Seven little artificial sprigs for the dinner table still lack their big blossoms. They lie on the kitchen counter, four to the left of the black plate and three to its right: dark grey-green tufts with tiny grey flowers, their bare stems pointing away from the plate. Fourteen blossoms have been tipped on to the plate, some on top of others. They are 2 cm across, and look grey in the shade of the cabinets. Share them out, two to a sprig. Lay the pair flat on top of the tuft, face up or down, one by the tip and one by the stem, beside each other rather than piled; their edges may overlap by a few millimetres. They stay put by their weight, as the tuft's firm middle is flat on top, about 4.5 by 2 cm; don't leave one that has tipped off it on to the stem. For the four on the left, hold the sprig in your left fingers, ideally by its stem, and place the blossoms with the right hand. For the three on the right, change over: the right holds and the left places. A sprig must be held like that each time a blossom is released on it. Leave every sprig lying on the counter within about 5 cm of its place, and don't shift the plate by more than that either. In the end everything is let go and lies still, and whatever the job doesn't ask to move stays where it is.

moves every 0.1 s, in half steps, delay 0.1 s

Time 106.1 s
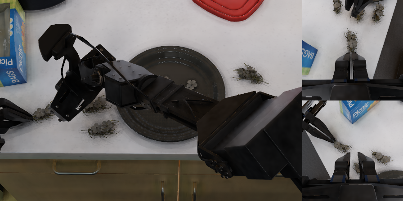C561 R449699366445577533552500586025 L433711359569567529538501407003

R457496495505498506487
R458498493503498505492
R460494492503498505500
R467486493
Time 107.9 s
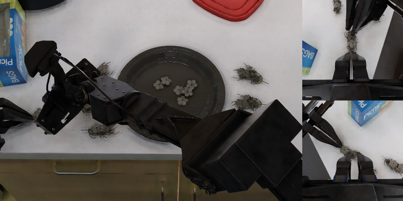C561 R443705364444575534550499586013 L433711359569567529538501407003

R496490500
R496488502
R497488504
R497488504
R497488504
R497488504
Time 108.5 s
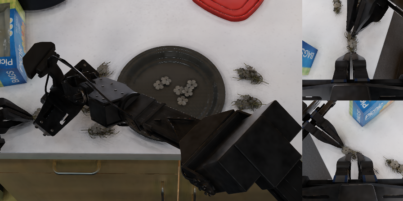C561 R442705363443575533550499586013 L433711359569567529538501407003

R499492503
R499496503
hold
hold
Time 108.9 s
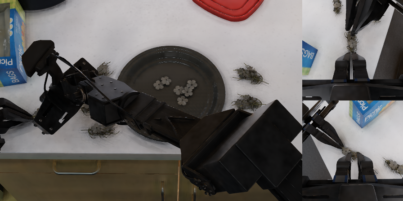C561 R442704364443575534550499586013 L433711359569567529538501407003

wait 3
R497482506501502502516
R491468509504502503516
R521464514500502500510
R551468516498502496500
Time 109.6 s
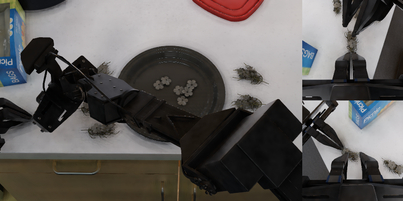C561 R442700364443574534551499586029 L433711359569567529538501407003

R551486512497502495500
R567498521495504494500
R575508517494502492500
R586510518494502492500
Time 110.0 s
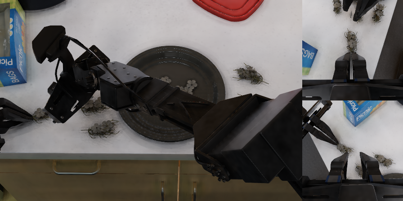C561 R451698366446577533550499586029 L433711359569567529538501407003

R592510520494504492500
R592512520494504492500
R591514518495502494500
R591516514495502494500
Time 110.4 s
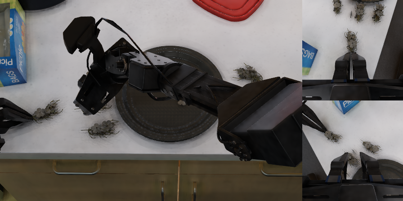C561 R466698370449580531551498586029 L433711359569567529538501407003

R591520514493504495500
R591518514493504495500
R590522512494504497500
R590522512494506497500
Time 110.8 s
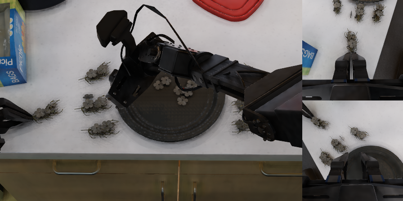C561 R480700373451582530551499586029 L433711359569567529538501407003

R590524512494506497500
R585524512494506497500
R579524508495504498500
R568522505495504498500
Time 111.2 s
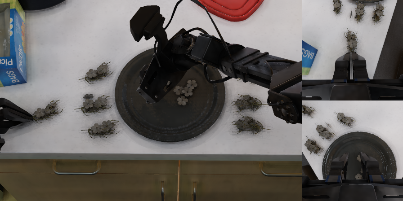C561 R494702376453583530553499585029 L433711359569567529538501407003

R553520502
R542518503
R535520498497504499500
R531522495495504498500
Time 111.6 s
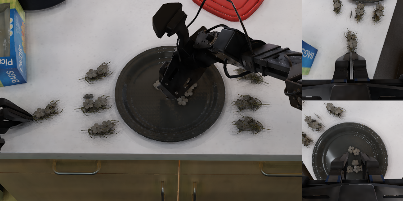C561 R501704378454583531554499584029 L433711359569567529538501407003

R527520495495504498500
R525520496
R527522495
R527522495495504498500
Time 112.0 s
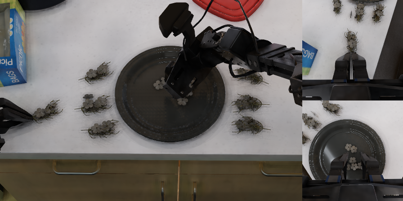C561 R504704379454583531555499583029 L433711359569567529538501407003

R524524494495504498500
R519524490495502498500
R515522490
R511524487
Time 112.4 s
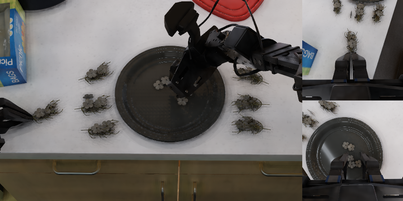C561 R506704379455584531556499583029 L433711359569567529538501407003

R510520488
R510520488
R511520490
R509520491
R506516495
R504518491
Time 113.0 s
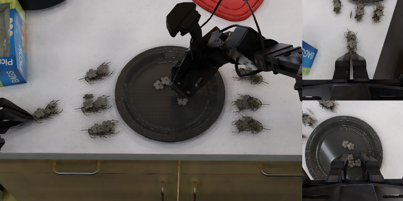C561 R507705379455584531557500582029 L433711359569567529538501407003

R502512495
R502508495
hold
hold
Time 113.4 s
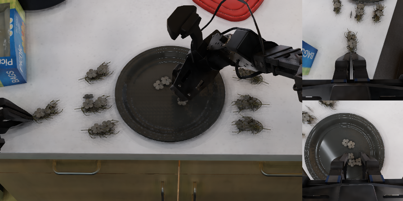C561 R507707378455584530557501582029 L433711359569567529538501407003

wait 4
R499502494
R500506487
R498508483
R496506484
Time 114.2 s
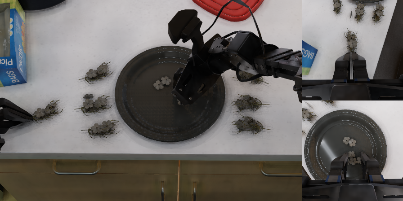C561 R508709376456585529557501582029 L433711359569567529538501407003

R494500489
R492500493
R489504497
R490512494
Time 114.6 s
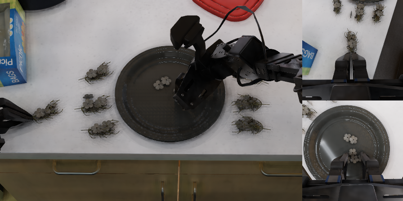C561 R508710375456584530557501582029 L433711359569567529538501407003

R491510496
R491508496
R491508496
R493508495
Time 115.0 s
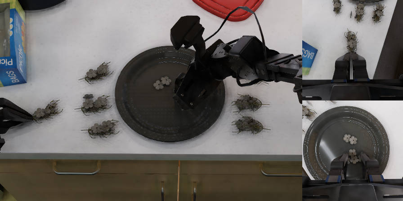C561 R508710375455584531558501582029 L433711359569567529538501407003

R492508493
R492508493
R492508493
R491508496
R493506495
R492508493
R492508493
R495508494
R490486503503498501500
R486462516506498503500
R487464514506498503500
R489468513505500502500
R482464514505486504500
R477460517503470505500
R476460524503462505500
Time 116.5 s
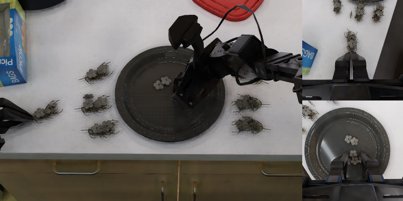C561 R505707375452583527550501586029 L433711359569567529538501407003

R482474521502460504500
R487486518501458502500
R486492516500456500500
R486494516502458499500
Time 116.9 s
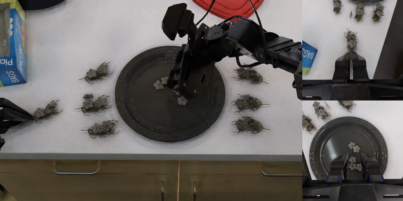C561 R502706377446583513526502596029 L433711359569567529538501407003

R487498514502460499500
R491494514502474499500
R495496512502476499500
R495500512503474496500
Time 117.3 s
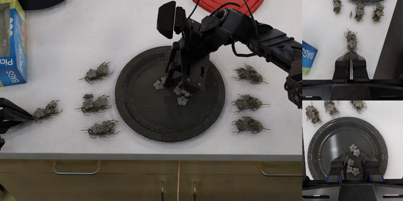C561 R501707378445584502507503600029 L433711359569567529538501407003

R497500511503476496500
R498492513504486498500
R499490512
R497486511
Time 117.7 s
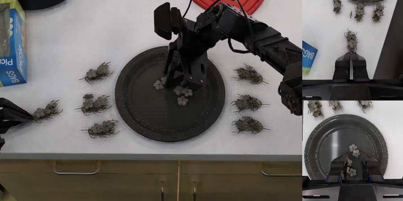C561 R501709378447585496496503600029 L433711359569567529538501407003

R496486509
R499484512
R500488509
R497488508
R499488507
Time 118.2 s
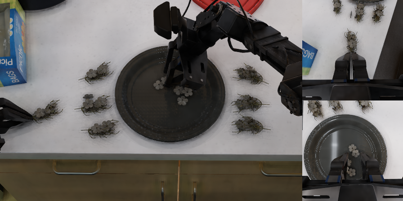C561 R500708379447585496496502600029 L433711359569567529538501407003

R498492505
R498492505
R499492503
R499494503
R501496502
R499494503
R501496502
R498496501
hold
R498496501
R498496501
R501496502
R498496501
hold
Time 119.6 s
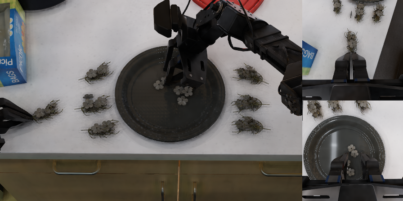C561 R500707380447584497496501600029 L433711359569567529538501407003

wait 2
R500506500
R500512500
R500514500
R499520498
R500526496
R500532496
R501532493
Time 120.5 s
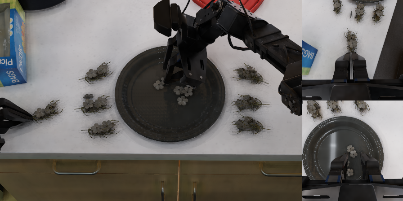C561 R500707380446584498496500600029 L433711359569567529538501407003

R503534492
R503528492
R503526492
R502528490
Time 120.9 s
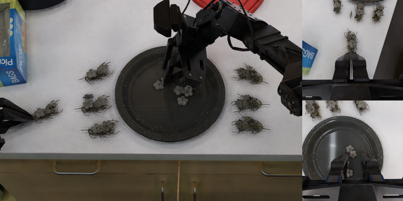C561 R500708381446584498496500600029 L433711359569567529538501407003

R502528490
R503520492
R501510497
R498506496
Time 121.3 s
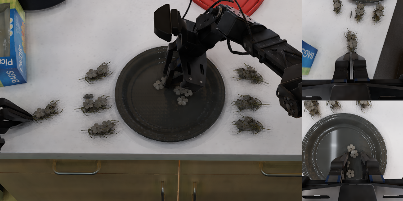C561 R500710379446584497496501600029 L433711359569567529538501407003

hold
R502504499
R502504499
R501504497
hold
hold
R504502498
hold
R501504497
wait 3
R502502499500498500483
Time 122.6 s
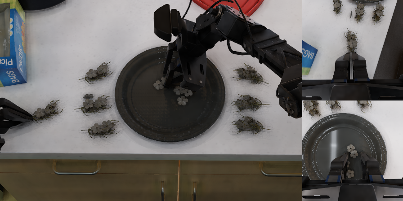C561 R500711380446584497496501600029 L433711359569567529538501407003

R502502499500498500483
R502502499498500501490
R500502496497500499494
R499502498500500500494
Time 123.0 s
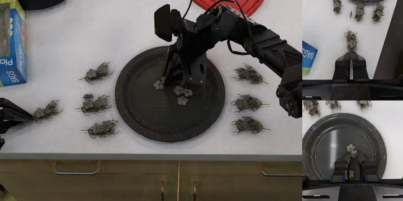C561 R500711380446584497496501600019 L433711359569567529538501407003

R499502498500500500494
R498472513505500502504
R492442529511500503500
R466434518510506502500
R438424507509510500500
R430424500509510500500
R417436487509514500500
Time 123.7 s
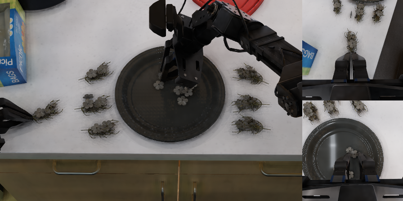C561 R495706379448585500501500600019 L433711359569567529538501407003

R414446486507520501500
R408448485507524501500
R434450494507516501500
R434450494511516503500
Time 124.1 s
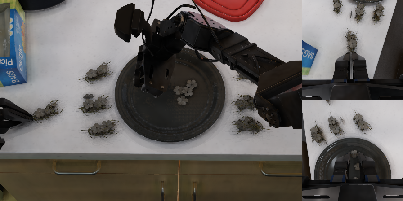C561 R483704375450587507513500599019 L433711359569567529538501407003

R429452494510522506500
R417450492511526508500
R430452491510514506500
R426454489509514509500
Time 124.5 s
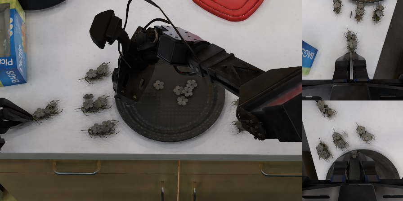C561 R473704371451586514525498597019 L433711359569567529538501407003

R423454491510520511500
R414454491512524514500
R432456491510514511500
R427458486509514513500
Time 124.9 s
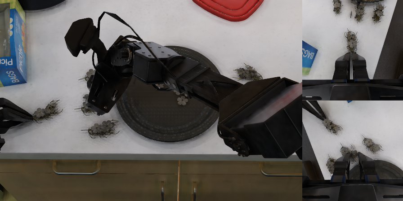C561 R462703368450584522537497593019 L433711359569567529538501407003

R428466488508518516500
R426470489509520518500
R432474486507514514500
R441484486506508512500
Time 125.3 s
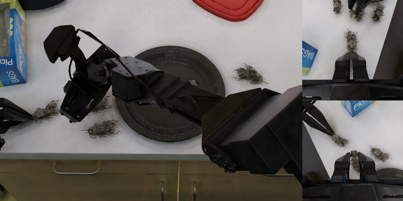C561 R452701365447580530548499588019 L433711359569567529538501407003

R451488492506504511500
R461490498505504509500
R462484502505504509500
R464482501506502508500
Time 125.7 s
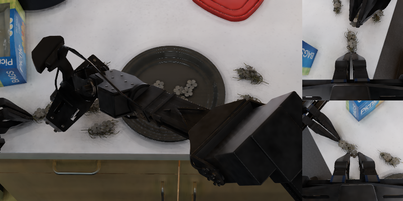C561 R447703363446578531550500587019 L433711359569567529538501407003

R467482497506502508500
R473486500505502506500
R477488503505500506500
R483490507503500505500
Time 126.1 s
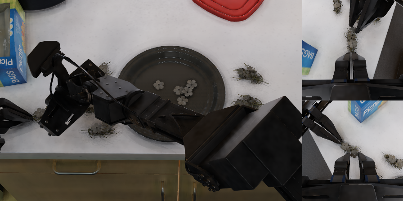C561 R445705362445577532551500586019 L433711359569567529538501407003

R483486507505500504500
R485480506505500504500
R485476506505500506500
R483474507505500506500
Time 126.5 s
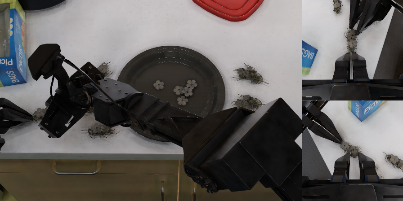C561 R445706362445577533551500586019 L433711359569567529538501407003

R485476506505498504500
R487478505
R487478505
R490482503
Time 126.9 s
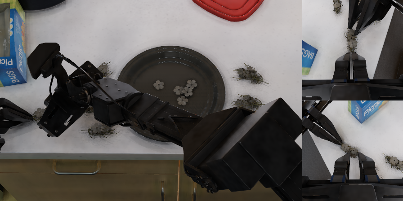C561 R444705363444576533551500586019 L433711359569567529538501407003

R494486501
R492486502
R495486503
R497488504
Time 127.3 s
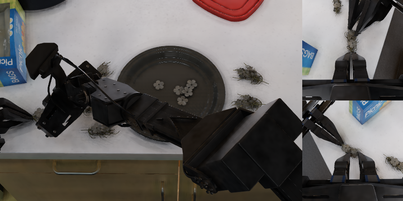C561 R444705363444576533550500586019 L433711359569567529538501407003

R497488504
R497488504
R497490504
R499494503
hold
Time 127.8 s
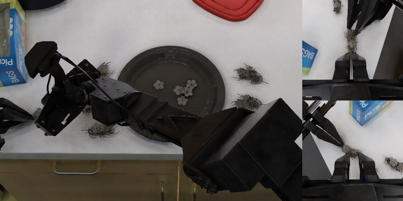C561 R443704363443575533550500586019 L433711359569567529538501407003

hold
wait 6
R500500500500502500514
R501498502500502500511
R500500500500500500506
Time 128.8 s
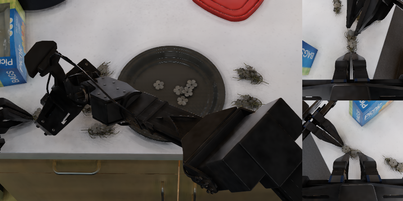C561 R443704363444575534550499586029 L433711359569567529538501407003

hold
hold
hold
R494478505504500503500
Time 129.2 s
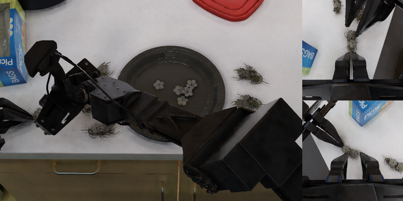C561 R443703363443575533551500586029 L433711359569567529538501407003

R489454513505500506500
R516448514503502501491 L500500500500500500518
R549458508497502495491 L500500500501502502518
R548480506496502493495 L498500501501500502513
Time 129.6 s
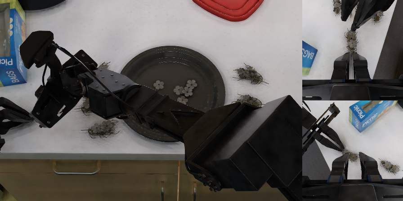C561 R444695364442574535550499586021 L433711358569566528537501407018

R566496510495500491500 L496484500
R580506506493496490500 L494470501
R591506506492494489500 L493458499
R596506511491496491500 L496446505499498498512
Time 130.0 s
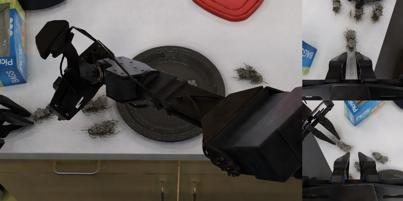C561 R455692366445577532548498588021 L433710358569567527537499407019

R595510509491494491500 L496442509495496498512
R592512504489494492500 L499446507492494497507
R593516501490494494500 L502450508487494498500
R593514501491496496500 L506452508483492498500
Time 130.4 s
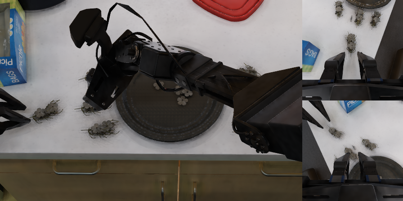C561 R470692368447580527543499590021 L432704358569568525542491410030

R591516502490496498500 L511454508480492497500
R593516501490496498500 L513454516481494499500
R593518501491498500500 L513454520482494500500
R592520499491498500500 L516454521481496503500
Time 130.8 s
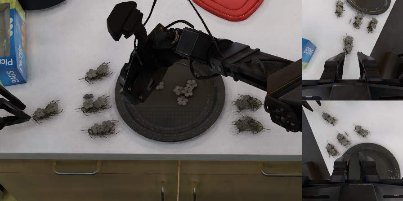C561 R485692369446581523540501592021 L434700357568571517548475416030

R589520498492498502500 L518456522482496505500
R591522497493500504500 L519456524482496505500
R590524496493500504500 L520458521482494505500
R590522496492502506500 L519462524484494508500
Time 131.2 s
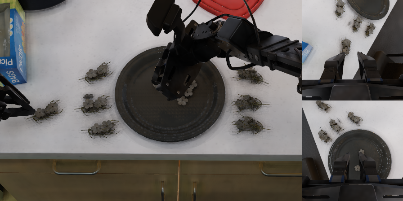C561 R500693371445580521538502592021 L437697358566575508553462424030

R590524496495502507500 L520464526485494510500
R588522497496502509500 L523464526485494510500
R588524495496502509500 L523466526485494510500
R588524492497504511500 L523466526486494512500
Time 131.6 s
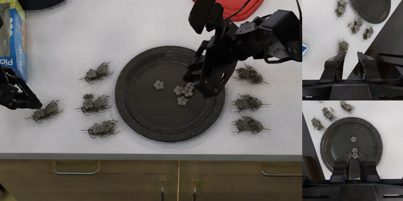C561 R514694373441578522538503592021 L440695360561579500560454434030

R588524495498504510500 L522470525484494513500
R588526495500506509500 L524474524485492515500
R585528494501506511500 L522476525487492514500
R587530493502508512500 L524480524487492514500
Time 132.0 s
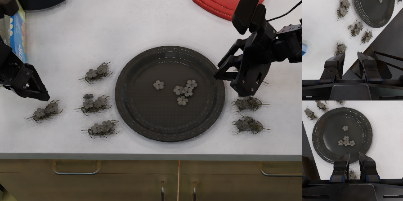C561 R529695375437573527539500592021 L444693362555584494568452445030

R587538489502510512500 L524486519486490516500
R586546487501510511500 L523492517486488516500
R581552482499510512500 L524494517486490516500
R571556481495510507500 L525496518485486519500
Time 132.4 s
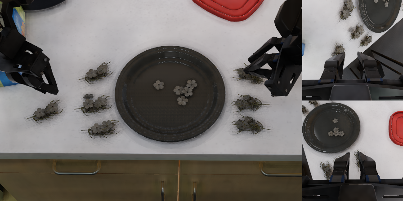C561 R544695378435567535544495590021 L447693364547588488577453457030

R561564479489512506500 L528500519483482524500
R534554475487508505500 L530500523484480526500
R512546476488504504500 L533500524487480527500
R499536476491500505500 L529502521490478528500
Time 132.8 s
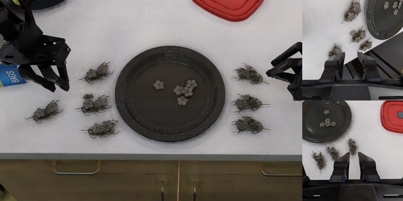C561 R552699378436567538549496587021 L452695366534592483589462475030

R498534479491500505500 L526504520491478530500
R495534478491500505500 L525506521492476529500
R496534479493500504500 L524508519494476528500
R498524483495500503500 L522508520497476529500
